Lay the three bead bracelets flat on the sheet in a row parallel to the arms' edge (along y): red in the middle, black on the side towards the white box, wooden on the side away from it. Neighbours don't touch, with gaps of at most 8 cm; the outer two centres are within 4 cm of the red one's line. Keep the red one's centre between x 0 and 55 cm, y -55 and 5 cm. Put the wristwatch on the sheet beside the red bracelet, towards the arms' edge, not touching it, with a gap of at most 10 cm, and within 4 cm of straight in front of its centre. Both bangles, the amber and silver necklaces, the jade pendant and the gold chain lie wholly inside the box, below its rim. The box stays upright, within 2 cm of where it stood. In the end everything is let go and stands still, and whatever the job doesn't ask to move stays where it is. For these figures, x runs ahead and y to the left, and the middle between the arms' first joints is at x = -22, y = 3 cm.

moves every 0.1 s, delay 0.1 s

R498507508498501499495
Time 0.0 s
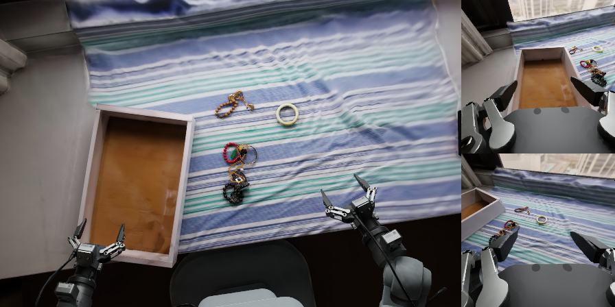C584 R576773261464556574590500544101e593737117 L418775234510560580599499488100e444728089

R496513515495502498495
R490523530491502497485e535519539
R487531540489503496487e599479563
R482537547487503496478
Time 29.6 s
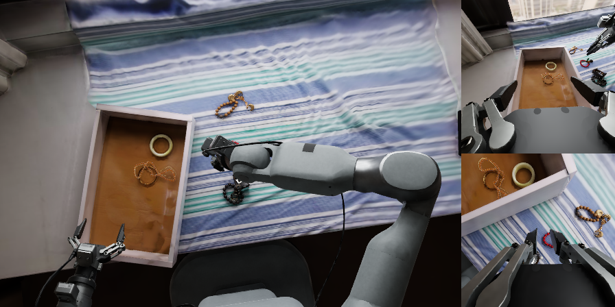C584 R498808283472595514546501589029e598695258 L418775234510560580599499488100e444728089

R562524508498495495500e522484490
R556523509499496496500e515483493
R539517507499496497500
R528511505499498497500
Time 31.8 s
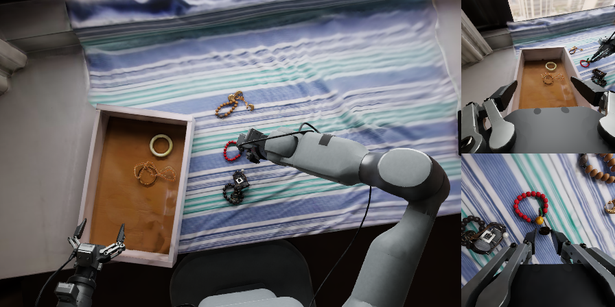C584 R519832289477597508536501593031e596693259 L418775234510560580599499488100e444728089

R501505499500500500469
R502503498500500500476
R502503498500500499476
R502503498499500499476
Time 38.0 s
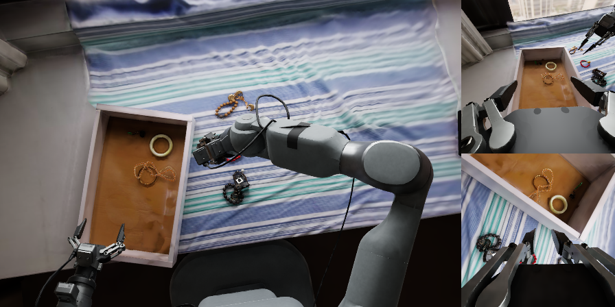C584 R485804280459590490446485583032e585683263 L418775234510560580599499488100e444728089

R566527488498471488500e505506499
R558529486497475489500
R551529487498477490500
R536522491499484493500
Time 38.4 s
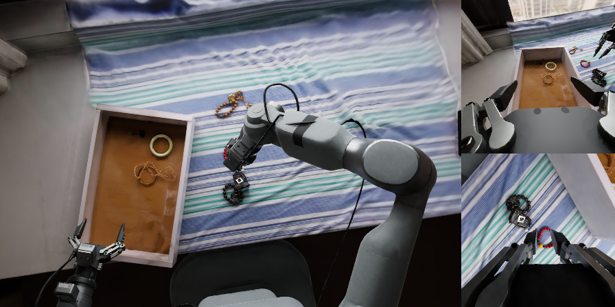C584 R508815275480595476417496555030e585684263 L418775234510560580599499488100e444728089

R525515494499490495500e498509500
R512507497499495497500e501507500
R502503499
hold
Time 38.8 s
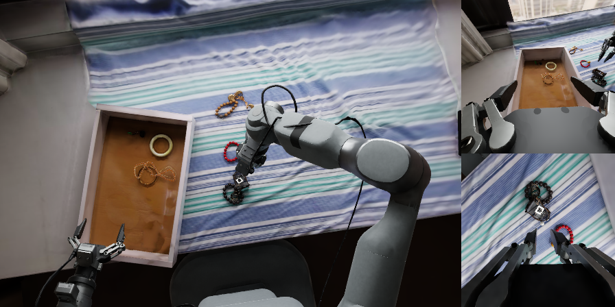C584 R514818274486595473412501548029e583686264 L418775234510560580599499488100e444728089

hold
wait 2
R500508497
R499516494
R498524492
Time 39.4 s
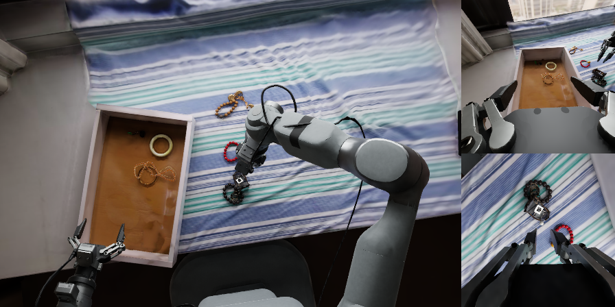C584 R513821273486595473412501548029e582688264 L418775234510560580599499488100e444728089

R498528492
R500523494
R501516496e500514499
R501508500501501500471e503509498
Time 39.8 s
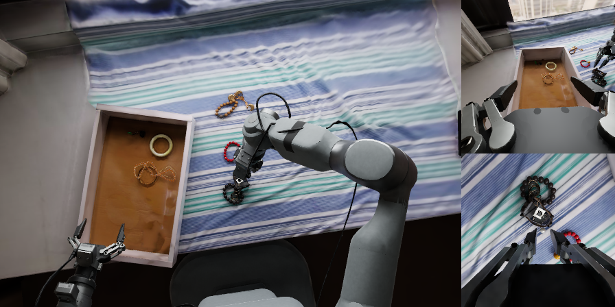C584 R512830270487595473412501547029e580693264 L418775234510560580599499488100e444728089

R500503500500501500471
R501500501500500500481
R501500501500500500491
R500500500500500500491
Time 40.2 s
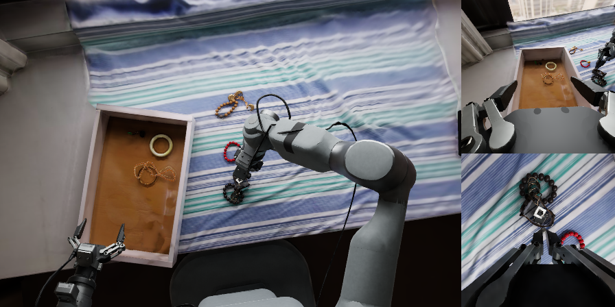C584 R512830270486595473412501548010e581695264 L418775234510560580599499488100e444728089

R500500501500500500491
R500500501501500504491
R500500500502500508491
R501500499503501514491
R500500498504500518491
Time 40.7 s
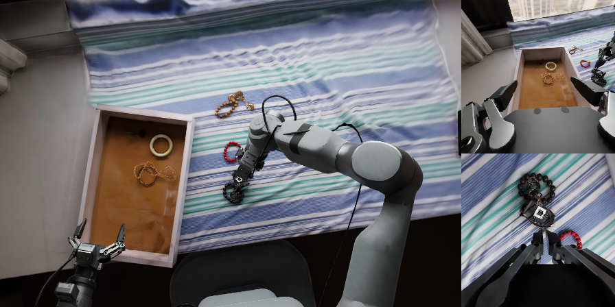C584 R511830271475594476413489548010e587695262 L418775234510560580599499488100e444728089

R501500497504501518491
R501500497503501517491
R500500497502500512491
R501501497501500507491e515509491
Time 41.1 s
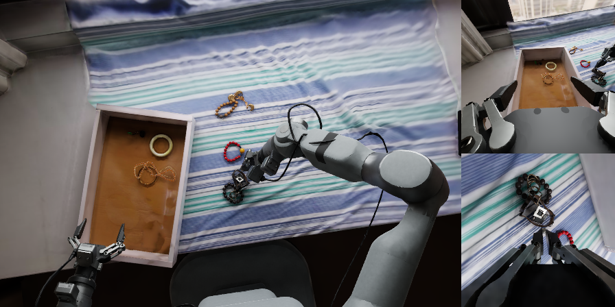C584 R512830271454587481418467547010e599697257 L418775234510560580599499488100e444728089

R500495498e511504494
R501490498
R499482500
R499477501
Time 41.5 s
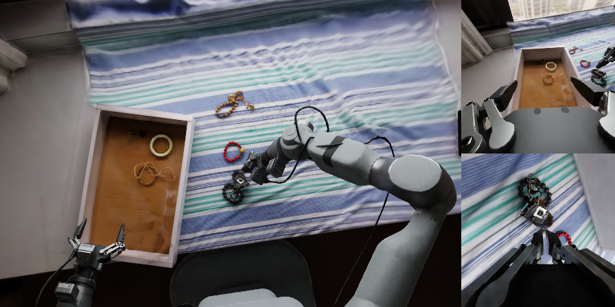C584 R512827270452586481419465547010e603697255 L418775234510560580599499488100e444728089

R499479502
R499483501
R499491501
R500496502
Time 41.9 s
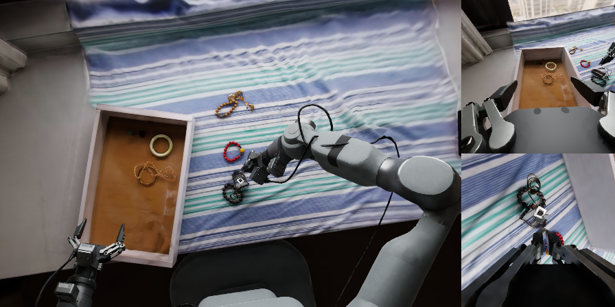C584 R512820270452585481419465546010e605693254 L418775234510560580599499488100e444728089

hold
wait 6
R491493498499506500491
R483486496497511499491
R466473489495517500491
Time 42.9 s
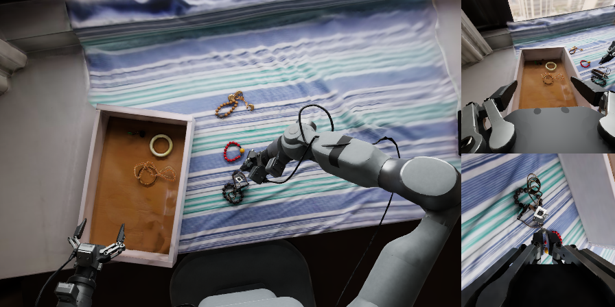C584 R509818270451586484423467554010e606692254 L418775234510560580599499488100e444728089

R454464487495523500491
R444460481494526500491
R439460479493528500491e494517502
R436466477493529500491e485529505
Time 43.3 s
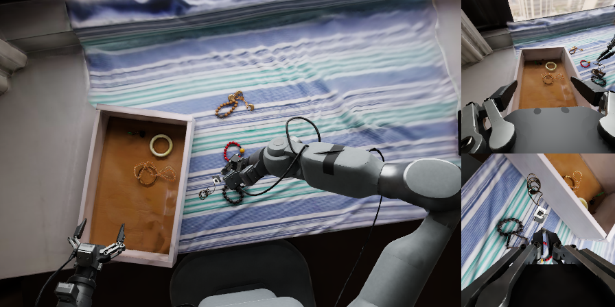C584 R491804267450586497451474583010e604694255 L418775234510560580599499488100e444728089

R435471476492530501491
R438480476492529500491
R440486479492530500491
R440497480493530499491
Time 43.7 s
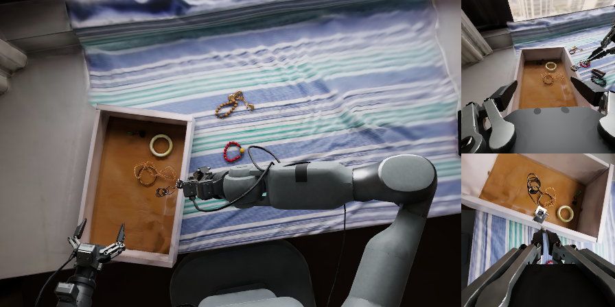C584 R466795258451587509492486599010e588703259 L418775234510560580599499488100e444728089

R439505483494532497491e418521514
R441520481494530497491e419539502
R444530481494527499491e425544492
R464551488496515499491
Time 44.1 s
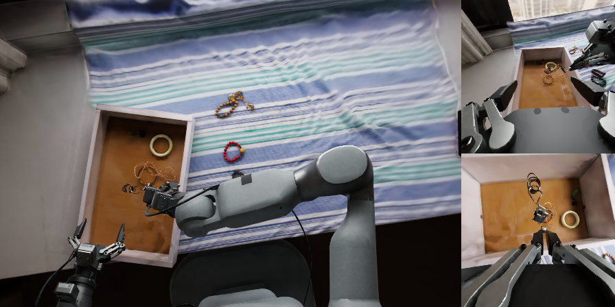C584 R444801251460589521533493594010e563711262 L418775234510560580599499488100e444728089

R479566496499505499491
R494568500
R498558498
R500539500
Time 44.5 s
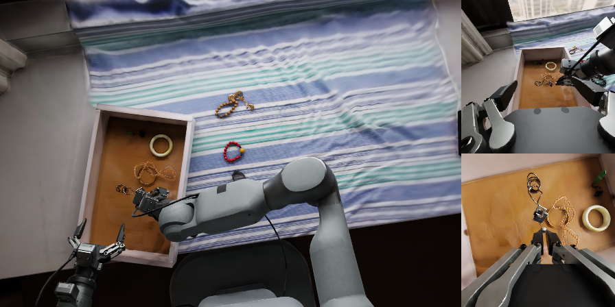C584 R438824250460589521537494593010e550723257 L418775234510560580599499488100e444728089

R501527499
R500513499500500500518
R500506498500500500518
R500503499500500500515
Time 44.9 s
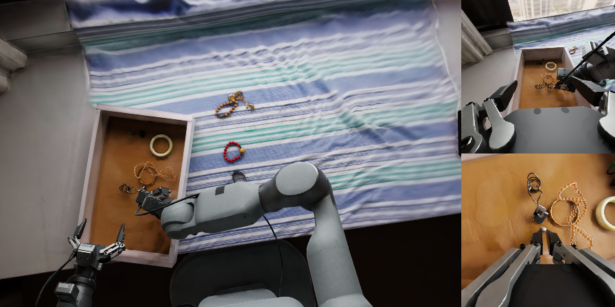C584 R438830250461589521537494593022e549727255 L418775234510560580599499488100e444728089

R500503499500500500505
R500502499
R501502498
R500501498
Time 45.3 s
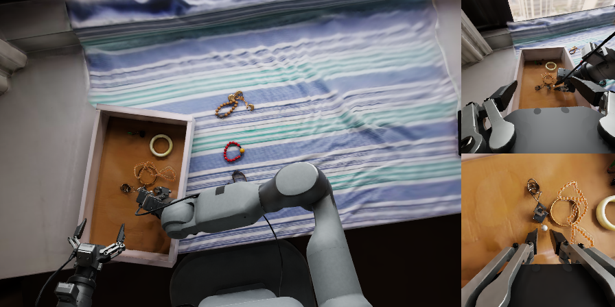C584 R438831250461589521537494593027e549727255 L418775234510560580599499488100e444728089

hold
hold
hold
R501489500
R502478500
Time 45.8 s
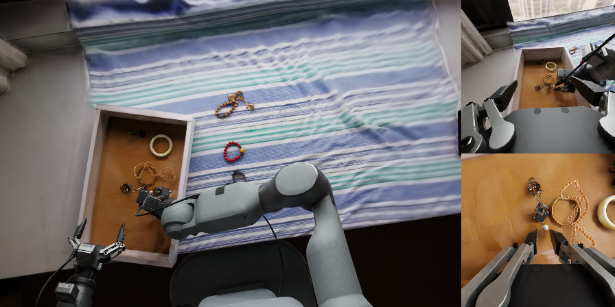C584 R439830249461590521537494593027e550725256 L418775234510560580599499488100e444728089

R506457501
R511443502
R525439499499501501500
R539443496499503501500
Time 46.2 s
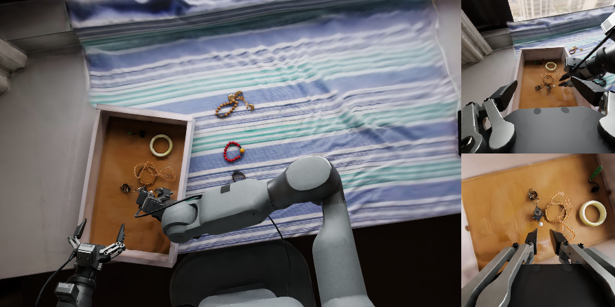C584 R445812249462590521539495592027e558719259 L418775234510560580599499488100e444728089

R556463494498507500500e548473509
R562479490497510499500e550478503
R570499490497510498500
R569508489496510499500
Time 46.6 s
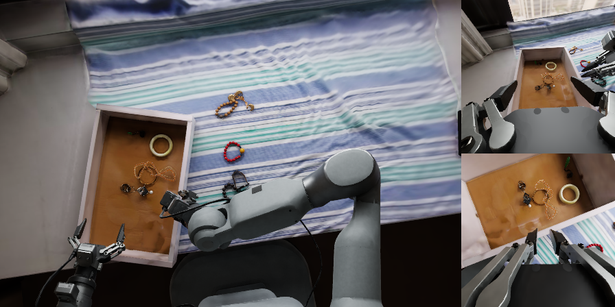C584 R469802248466591523551497586027e577712260 L418775234510560580599499488100e444728089

R569520489496510498500
R566527489496510498500
R558531489496509498500
R551532490496508498500
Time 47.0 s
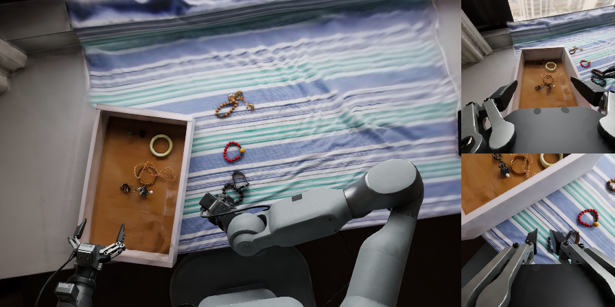C584 R495812245471593524562499578027e597712254 L418775234510560580599499488100e444728089

R534524492497505499500
R523517495498504499500e519507485
R510507499e510506491
R504503500
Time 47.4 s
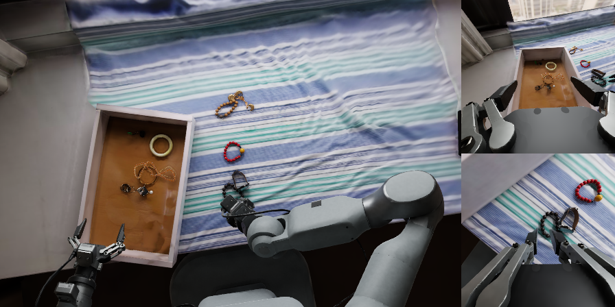C584 R505819242474594522567501574027e606714248 L418775234510560580599499488100e444728089

R500499502
hold
R500499502
R500499502
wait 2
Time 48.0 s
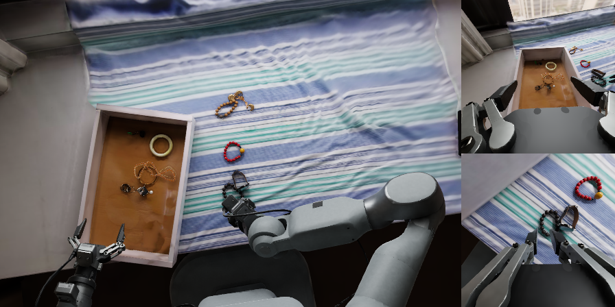C584 R505819243474594523567501574027e606716248 L418775234510560580599499488100e444728089

hold
R496510502500501500500
R493519504500503500500
R489529506500504500500
R489533508500503500500
R492527506e490519496
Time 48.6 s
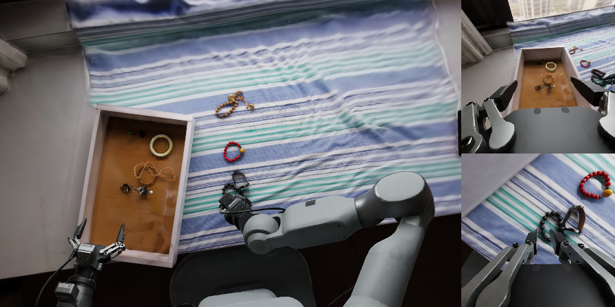C584 R501829245474594524570501572027e602720248 L418775234510560580599499488100e444728089

R496519505e495514495
R497509501500501500473
R498503500500500500473
R499500499500500500483
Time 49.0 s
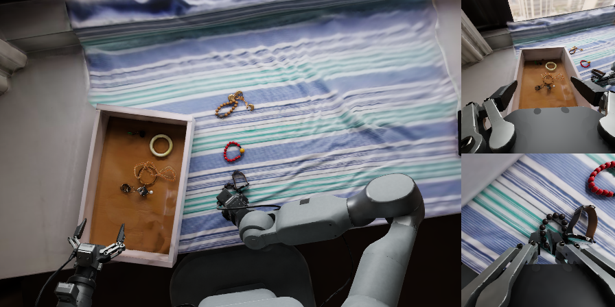C584 R501833246475594524571500571011e600724247 L418775234510560580599499488100e444728089

R499500499500500500490
R499500500500500500490
R499500499500500500490
R496495496
R492491493
R492479493
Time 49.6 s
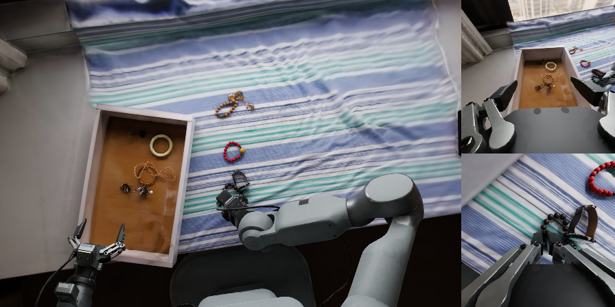C584 R500832245476594525571500571011e600724247 L418775234510560580599499488100e444728089

R496471497
R498472501
R498478502e508495498
R500488501e507499497
